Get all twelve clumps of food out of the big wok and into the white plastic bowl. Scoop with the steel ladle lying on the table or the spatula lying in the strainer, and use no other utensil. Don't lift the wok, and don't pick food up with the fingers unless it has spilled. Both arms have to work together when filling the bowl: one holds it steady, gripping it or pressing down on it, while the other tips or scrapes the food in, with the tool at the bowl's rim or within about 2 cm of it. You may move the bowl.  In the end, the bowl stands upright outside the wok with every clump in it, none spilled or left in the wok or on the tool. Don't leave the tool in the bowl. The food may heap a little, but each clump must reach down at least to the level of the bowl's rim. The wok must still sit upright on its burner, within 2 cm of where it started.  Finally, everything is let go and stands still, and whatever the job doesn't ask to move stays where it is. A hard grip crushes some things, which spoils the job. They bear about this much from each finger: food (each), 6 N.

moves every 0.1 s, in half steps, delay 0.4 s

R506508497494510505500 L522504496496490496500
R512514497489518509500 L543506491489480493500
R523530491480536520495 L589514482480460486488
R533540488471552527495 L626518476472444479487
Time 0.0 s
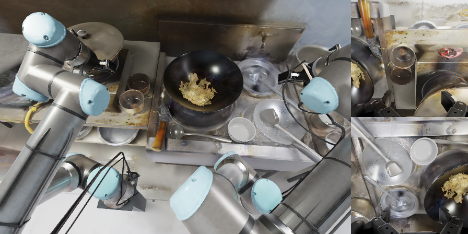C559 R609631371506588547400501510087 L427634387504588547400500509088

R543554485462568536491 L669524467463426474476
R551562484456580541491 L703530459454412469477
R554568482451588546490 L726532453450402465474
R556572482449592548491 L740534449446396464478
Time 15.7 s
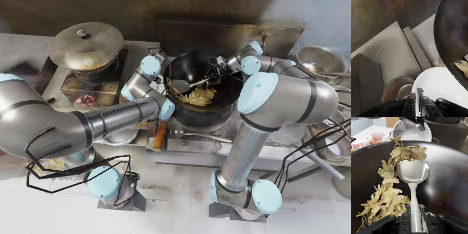C559 R541701432431572495486493599016 L465688432486581558581542460007

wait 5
L499500494500498500494
L501500488498496498494
R485492496501502506490 L500500484498494498494
R471486491500502514490 L500500480498492498494
R458476487498500518490 L500500484500494500494
R452468483496500521490 L499500488
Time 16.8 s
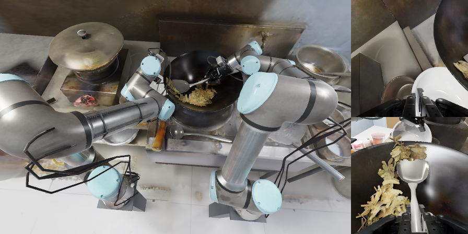C559 R541701432430572495485493599016 L465688432486581557581542460007

R452460481496498519490 L499500494
R454454481496500519490
R454442485498498504490
R453428489499498492490
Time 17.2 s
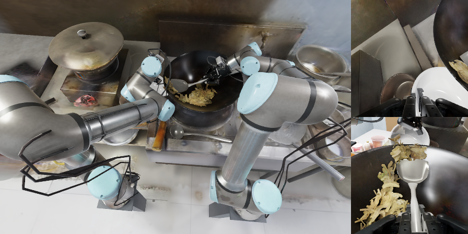C559 R538700431428569495486493599016 L465688430485581557582542462007

R443408494502496466490
R432390500504496443490
R424382506506492425490
R419376513506488413490
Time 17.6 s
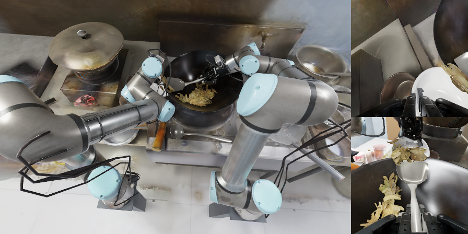C559 R533695429423564493486493599016 L465688429485581557583542463007

R409372516508486407490
R403370517509484402490
R391372514511482402490
R382374511513480402490
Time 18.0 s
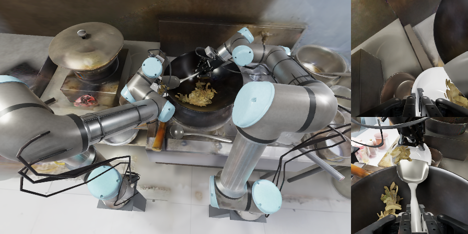C559 R525684428438578492482496598017 L465688429484581557583542463007

R382382505515480404490
R381392501518480407490
R395410498517482420490
R409428496515486432490
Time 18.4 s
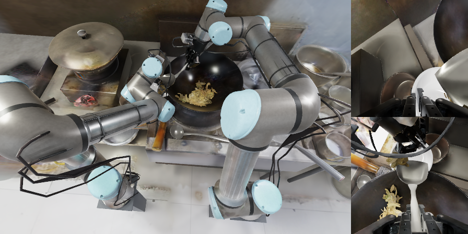C559 R514669430474596491475502597017 L465688429484581557583542463007

R445442496511490455490
R476450499507494471490
R510454503504496485490
R535452506
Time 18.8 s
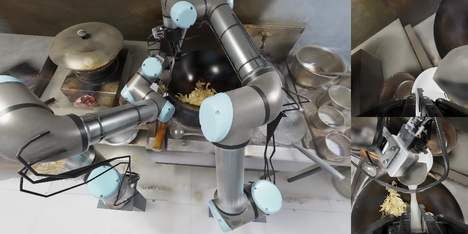C559 R501657431514599496469508595017 L465688429484581557583542463007

R570454510499500506490
R598454515498502516490
R629464518497504528490
R649482518496504539490
